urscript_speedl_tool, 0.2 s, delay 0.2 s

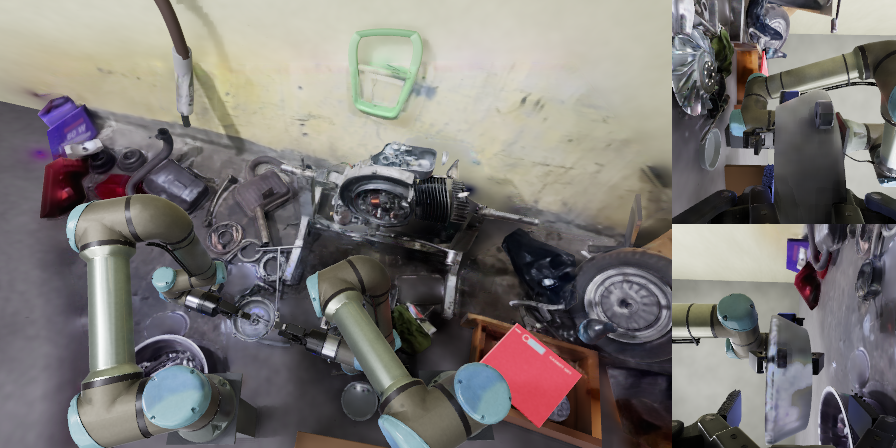R -193 1295 376, -95 1 32, 1 100 1, 87. L -293 1294 410, 94 1 -33, 1 -100 0, 35. Camera 1547, 0 85 52, 100 0 0

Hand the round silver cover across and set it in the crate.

speedl(in_tool([-0.003, 0.008, -0.004, -0.01, 0.00, 0.01]), a=5) # right
rq_move(1) # right
speedl(in_tool([0.000, 0.001, 0.002, 0.00, 0.00, 0.00]), a=5) # left
rq_move(254) # left
